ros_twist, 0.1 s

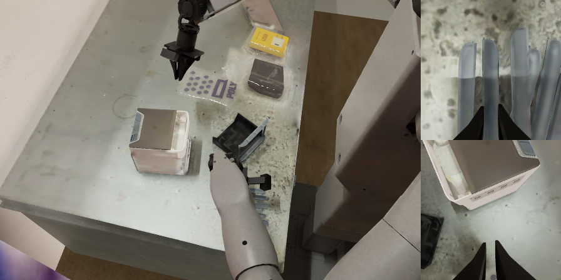R 609 -168 235, 14 48 -86, 97 -26 0, 9. L 347 81 14, -33 -5 -94, -11 99 -1, 14. Camera 352 528 1058, 12 -51 -85, -98 -22 0

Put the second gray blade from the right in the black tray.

right_twist: {linear: {x: 0.000, y: 0.000, z: 0.000}, angular: {x: 0.00, y: 0.00, z: 0.00}}
right_gripper: {position: 0.010}
left_twist: {linear: {x: -0.028, y: -0.021, z: 0.141}, angular: {x: -0.02, y: 0.08, z: 0.07}}
left_gripper: {position: 0.000}
